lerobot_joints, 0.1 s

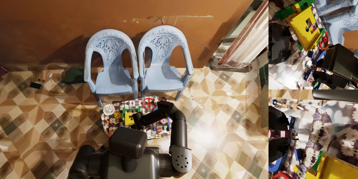R joints -81 -12 128 -106 -52 76 7, 305 -158 74, 11 -31 -94, 94 34 0, 16. L joints 34 25 -27 -109 0 3 -2, 248 33 86, 68 -53 -50, -62 -79 0, 0. Camera 35 -27 1405, 43 2 -90, 2 -100 -1
{"right_j1.pos": -80.6, "right_j2.pos": -11.9, "right_j3.pos": 127.6, "right_j4.pos": -105.8, "right_j5.pos": -52.4, "right_j6.pos": 76.4, "right_j7.pos": 7.3, "right_grip.pos": 20, "left_j1.pos": 33.6, "left_j2.pos": 25.3, "left_j3.pos": -27.4, "left_j4.pos": -108.5, "left_j5.pos": -0.5, "left_j6.pos": 3.4, "left_j7.pos": -2.1, "left_grip.pos": 0}

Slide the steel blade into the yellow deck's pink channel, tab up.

{"right_j1.pos": -89.4, "right_j2.pos": -12.6, "right_j3.pos": 130.0, "right_j4.pos": -117.4, "right_j5.pos": -49.7, "right_j6.pos": 76.5, "right_j7.pos": 11.0, "right_grip.pos": 0, "left_j1.pos": 33.4, "left_j2.pos": 25.0, "left_j3.pos": -27.6, "left_j4.pos": -108.4, "left_j5.pos": -0.4, "left_j6.pos": 3.4, "left_j7.pos": -2.1, "left_grip.pos": 0}
